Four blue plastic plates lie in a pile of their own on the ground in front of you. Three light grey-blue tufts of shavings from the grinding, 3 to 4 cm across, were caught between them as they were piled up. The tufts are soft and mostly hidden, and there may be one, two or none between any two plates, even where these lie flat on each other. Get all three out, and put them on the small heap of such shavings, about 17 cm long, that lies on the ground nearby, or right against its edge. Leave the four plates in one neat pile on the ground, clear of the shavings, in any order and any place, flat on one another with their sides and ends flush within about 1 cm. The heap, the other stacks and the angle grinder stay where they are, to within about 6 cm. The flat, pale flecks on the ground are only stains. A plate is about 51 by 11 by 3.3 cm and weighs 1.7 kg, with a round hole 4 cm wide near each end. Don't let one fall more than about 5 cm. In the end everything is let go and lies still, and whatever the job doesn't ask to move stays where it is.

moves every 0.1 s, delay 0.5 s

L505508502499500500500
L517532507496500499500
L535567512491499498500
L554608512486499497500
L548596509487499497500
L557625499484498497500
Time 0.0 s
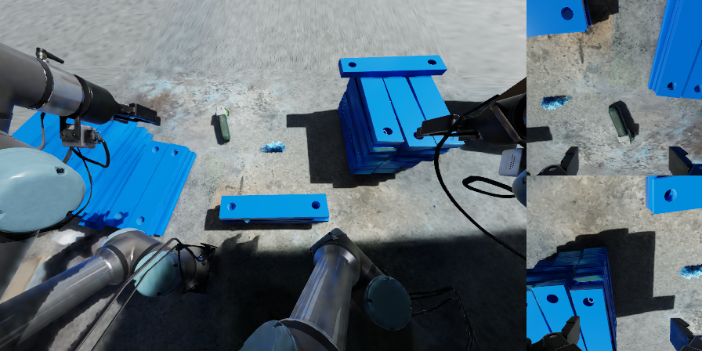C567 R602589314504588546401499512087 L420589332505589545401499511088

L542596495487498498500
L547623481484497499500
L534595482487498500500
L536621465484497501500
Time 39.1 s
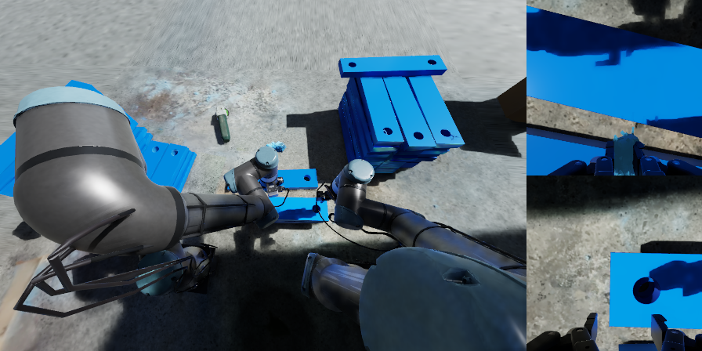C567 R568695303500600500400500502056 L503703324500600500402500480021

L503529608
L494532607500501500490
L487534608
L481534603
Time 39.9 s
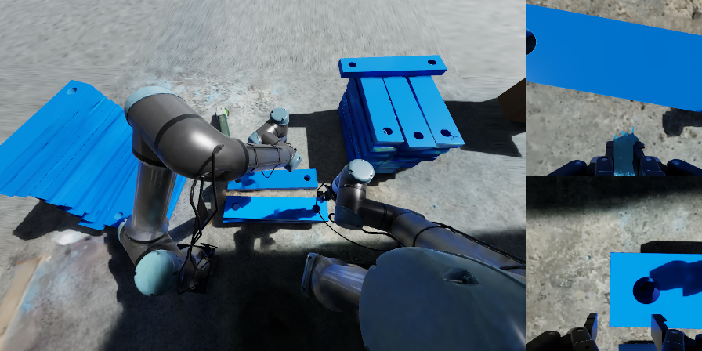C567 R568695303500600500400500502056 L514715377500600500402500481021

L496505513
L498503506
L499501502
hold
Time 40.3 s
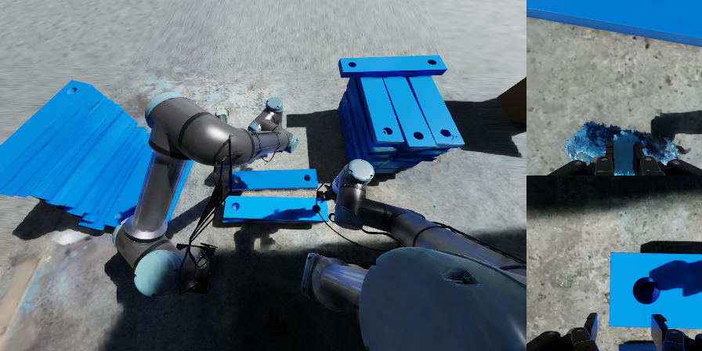C567 R568695303500600500400500502056 L509723400500600500402500482021

hold
hold
hold
L500506500
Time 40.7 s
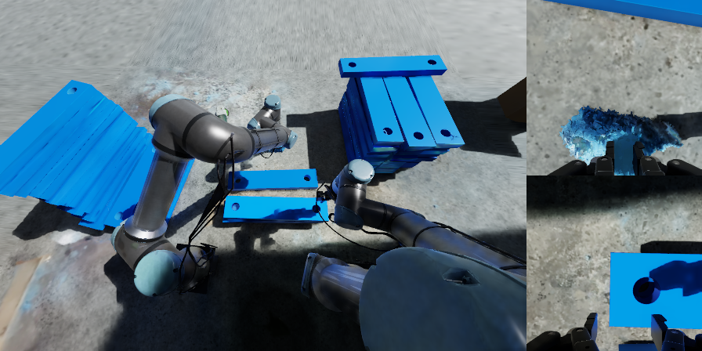C567 R568695303500600500400500502056 L508724403500600500402500482021

L500512500
L500518500
L500521500
L500519500
L500514500500500500518
L501509500500500500518
L501505501500500500518
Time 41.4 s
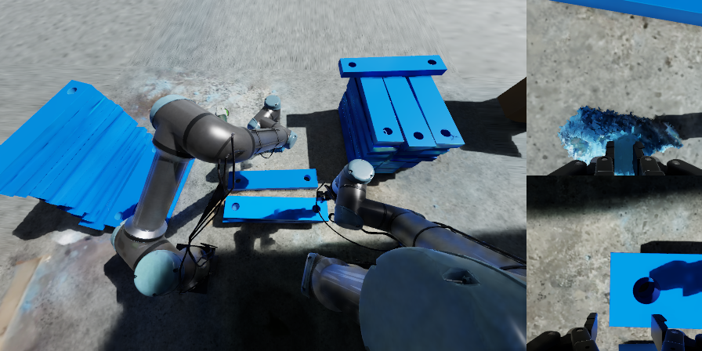C567 R568695303500600500400500502056 L508725403500600500402500482021

L501502501500500500518
L501501501500500500514
hold
hold
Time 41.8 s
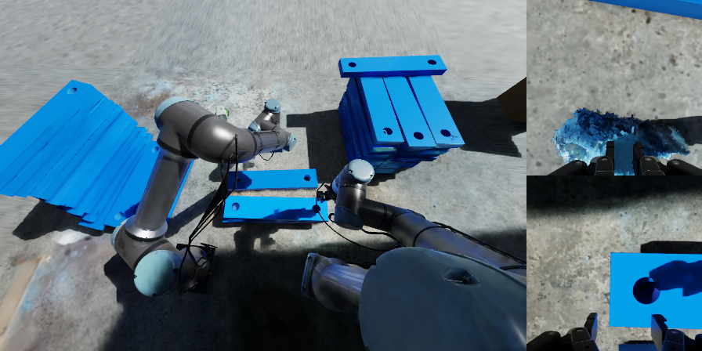C567 R568695303500600500400500502056 L507730403500600500402500482021

hold
hold
hold
hold
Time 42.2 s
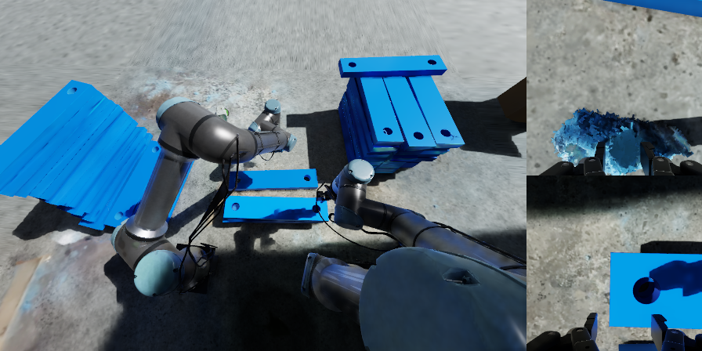C567 R568695303500600500400500502056 L508730403500600500402500482039

hold
L500492499
L500484499
L493465489500500500517
L487447479500500500517
L487453479500500500517
L490464483500500500517
L494478489501501499508
L498488494
L500493497
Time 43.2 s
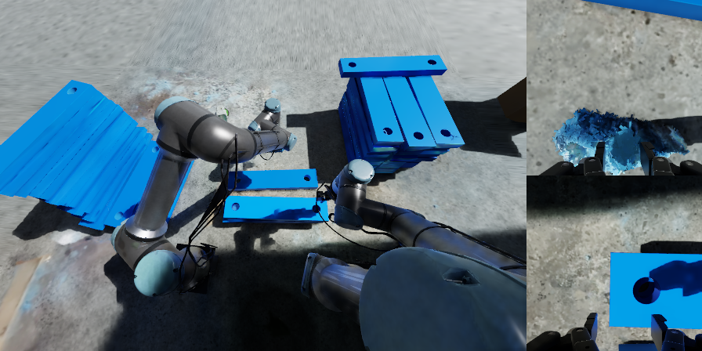C567 R568695303500600500400500502056 L507726402499600500402499482039

L501496499
L501497500
hold
hold
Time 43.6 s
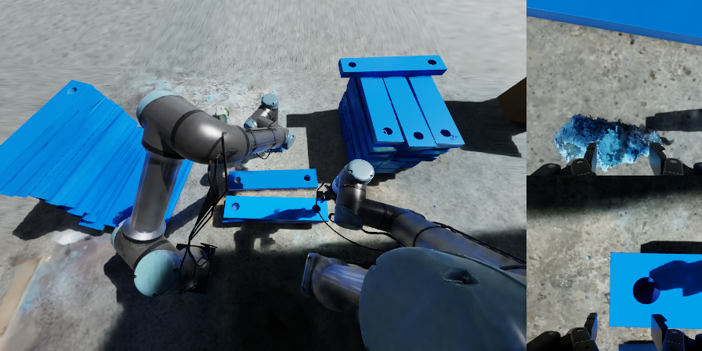C567 R568695303500600500400500502056 L504718398499600500402499482056

hold
hold
hold
L499499498
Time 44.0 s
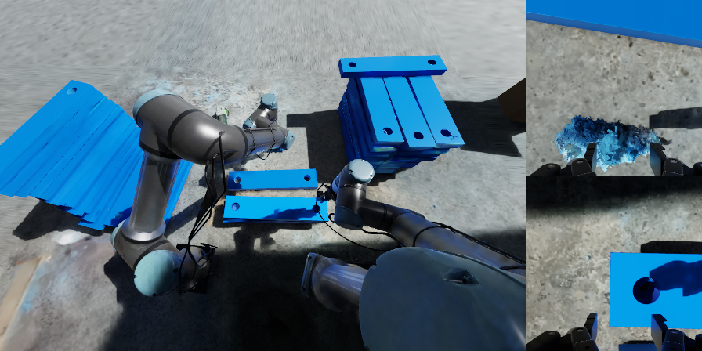C567 R568695303500600500400500502056 L504717398500600500401500483056

L497494490
L493486479499501501500
L487476464499502501500
L480467448500504500500
L472460433500505500500
L464456419500506500500
L455455406500507500500
L446456395500507500500
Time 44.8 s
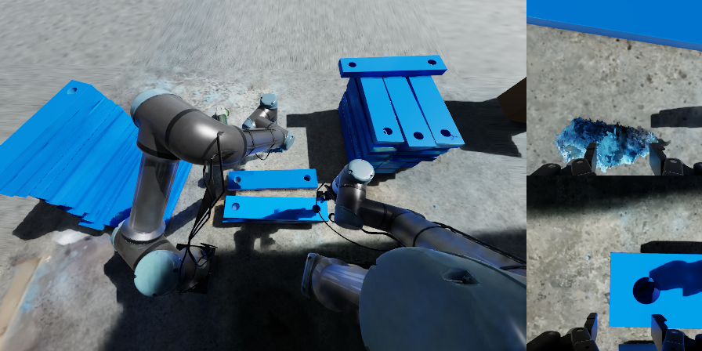C567 R568695303500600500400500502056 L504715395500600500401500484056

L437460387500507500500
L449471411500506500500
L444477409500506500500
L439483406500506500500
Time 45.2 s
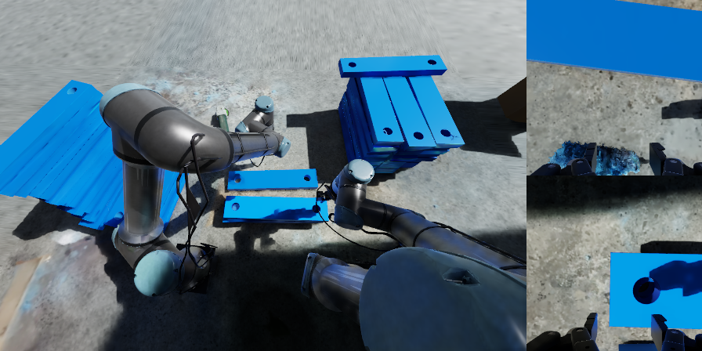C567 R568695303500600500400500502056 L497705379500600500401500488056

L431487399500507500500
L426492396500507500500
L425498398500507500500
L428503407500506500500
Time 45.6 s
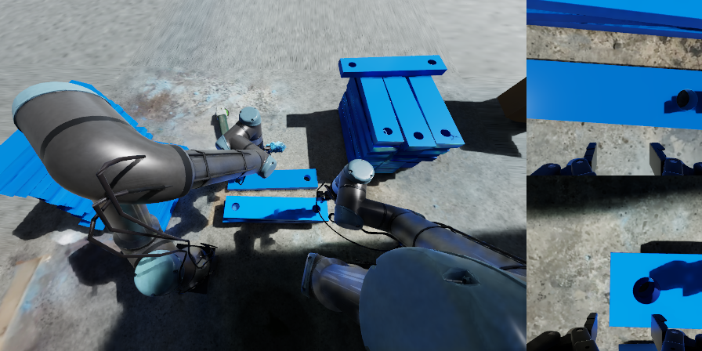C567 R568695303500600500400500502056 L484696354500600500400500493056

L435507419500505500500
L445509434500504500500
L459508452500503500500
L473506469
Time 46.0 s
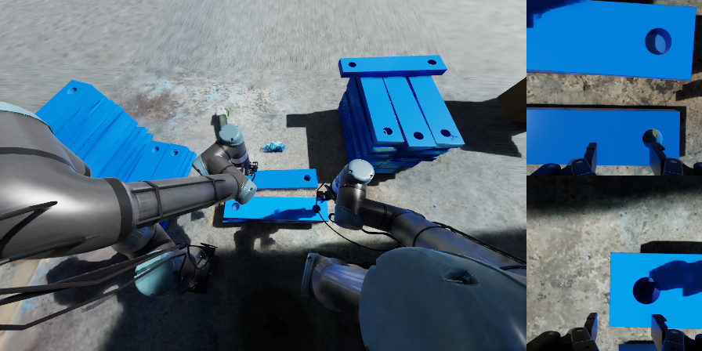C567 R568695303500600500400500502056 L471693334500600500400500498056

L484504482
L492503490
L496502495
L498501497
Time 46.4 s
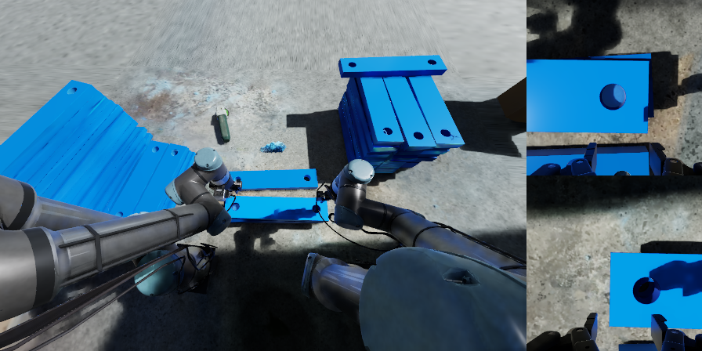C567 R568695303500600500400500502056 L455693314500600500400500503056

hold
hold
L501500502
L501500502
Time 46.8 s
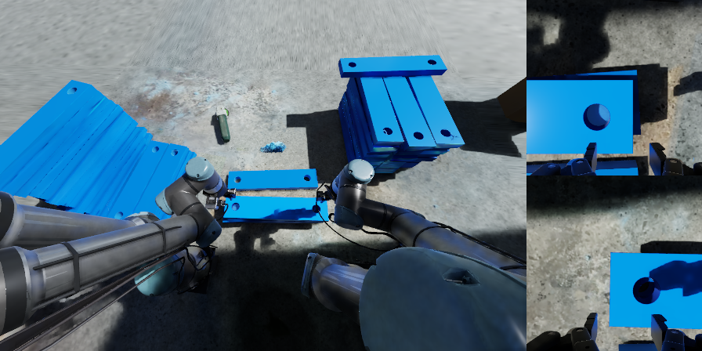C567 R568695303500600500400500502056 L450695308500600500400500504056

L501500502
L501499502
hold
hold
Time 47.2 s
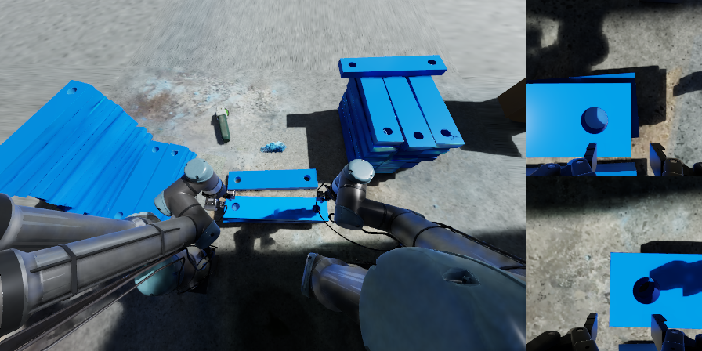C567 R568695303500600500400500502056 L449695307500600500400500504056

hold
hold
hold
R500506498 L500506497
R500511495500501500500 L500512495
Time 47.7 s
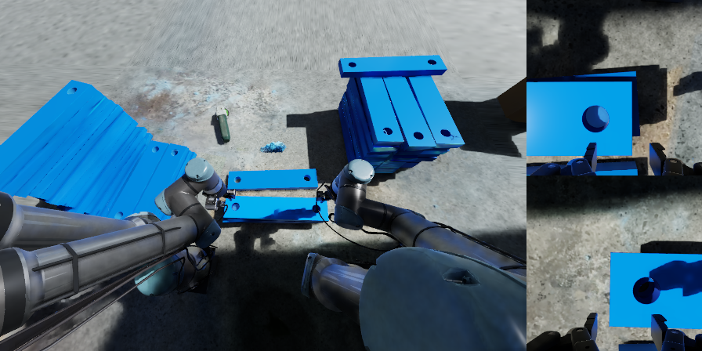C567 R568695303500600500400500502056 L450695308500600500400500504056

R499516493 L500517493
R499520491 L500521492
R499518492 L500519493
R499519492 L499520492
R500519492 L499520492
R500521491 L499521491
R500522490 L500522491
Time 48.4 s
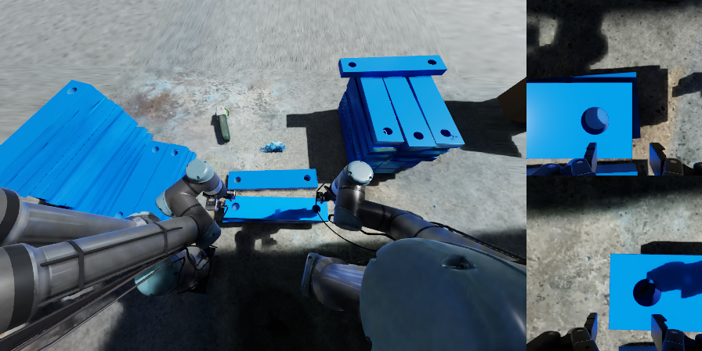C567 R567697302500600500400500503056 L450697307500600500400500504056

R499519492 L500519492
R499518494 L500519494
R500518496 L500519496
R500518497 L500518498
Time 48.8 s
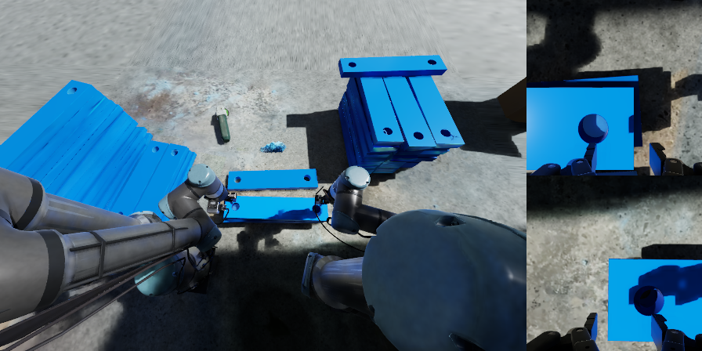C567 R567702301500600500400500503056 L450701305500600500400500504056

R500517498 L500518498
R500517499 L500517499
R500515499 L500515499
R500514500 L500514499
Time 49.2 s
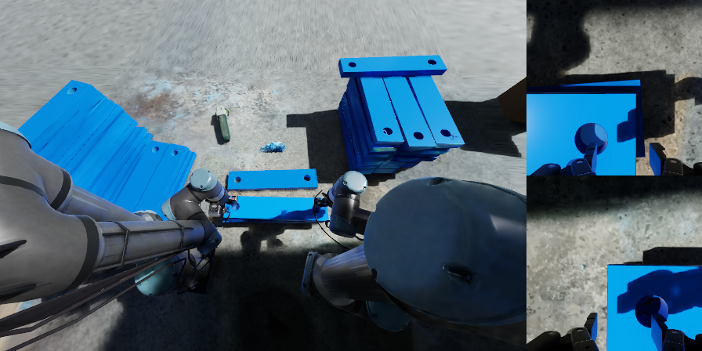C567 R567707299500600500400500503056 L450707303500600500400500504056

R500513499 L500513499
R500511499 L500511499
R500510499 L500510499
R500509500 L500509499
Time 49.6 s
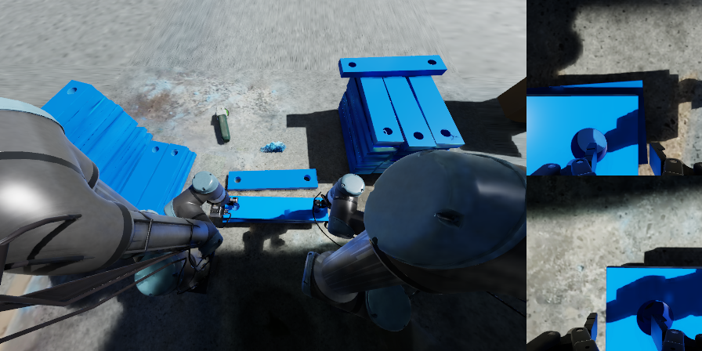C567 R567710298500600500400500503056 L450710303500600500400500504056

R500509500 L500509499
R500508500 L499508499
R500507500 L499507499
R500506500 L500506499
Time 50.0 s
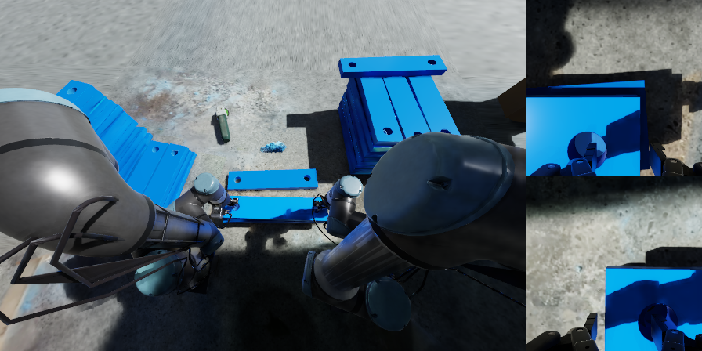C567 R567714298500600500400500503056 L450714303500600500400500504056

R500506500 L500506499
R500505500 L500505500
R500505500 L500505500
R500505500 L500505500
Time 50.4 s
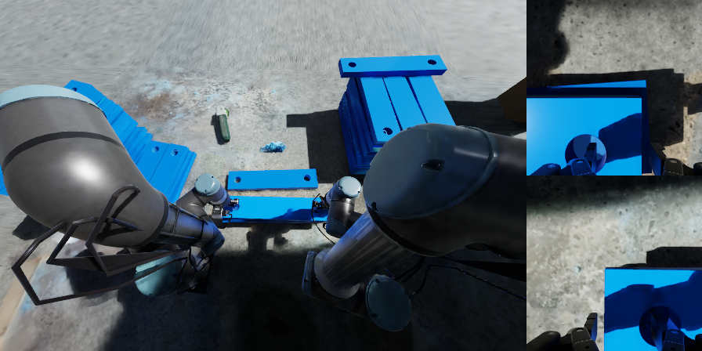C567 R567715298500600500400500503056 L450715303500600500400500504056

R500505500 L500505500
R500504500 L500505500
R500504500 L500504500
R500504500 L500504500
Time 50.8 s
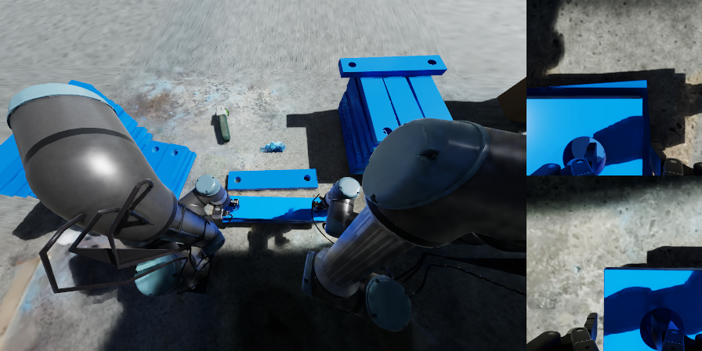C567 R567717298500600500400500503056 L450717303500600500400500504056

R500504500 L500503500
R500504500 L500504500
R500504500 L500504500
R500503500500501500460 L500503500500500500460
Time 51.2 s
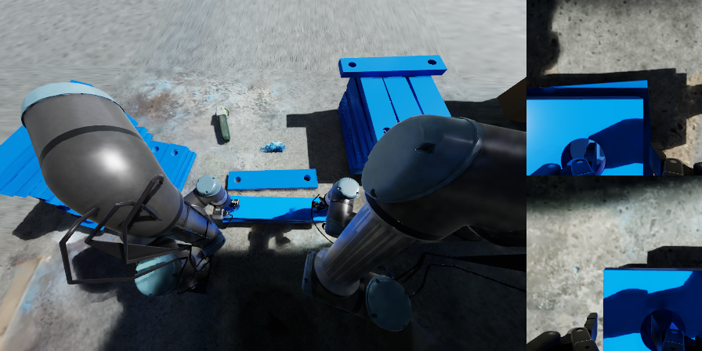C567 R567718298500600500400500503056 L450718303500600500400500504056

R500502500500501500460 L500502500500500500460
R500501500500501500460 L500501500500500500460
hold
R500501500500500500460 L500501499500500500460
